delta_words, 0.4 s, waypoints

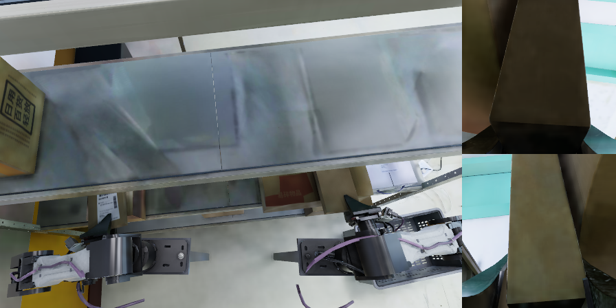R 393 1048 198, -18 15 97, 1 99 -15, 37. L -483 1056 135, -16 19 97, -4 -98 18, 30. Camera 696, -3 94 34, 100 3 0

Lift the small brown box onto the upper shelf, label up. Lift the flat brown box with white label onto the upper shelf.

R right 34 up 52 near 6 tipnear 5 ccw 2 tipright 7 close 37 L left 10 up 49 near 22 tipnear 9 ccw 1 tipright 1 close 30
